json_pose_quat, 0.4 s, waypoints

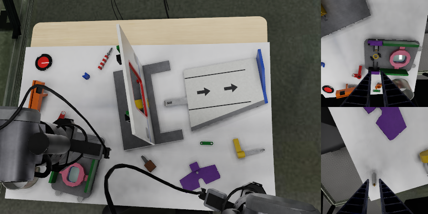R 77 -323 36, 7 3 -100, 96 -28 6, 23. L 205 126 125, 4 4 -100, -99 14 -4, 22. Camera 155 -203 856, 21 13 -97, 3 -99 -13
{"right": {"position": [0.077, -0.323, 0.036], "rotation": [0.012, 0.798, 0.601, 0.037], "gripper": 0.023}, "left": {"position": [0.205, 0.126, 0.125], "rotation": [0.029, -0.656, 0.754, 0.002], "gripper": 0.022}}

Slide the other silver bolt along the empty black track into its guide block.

{"right": {"position": [0.077, -0.324, 0.016], "gripper": 0.022}}
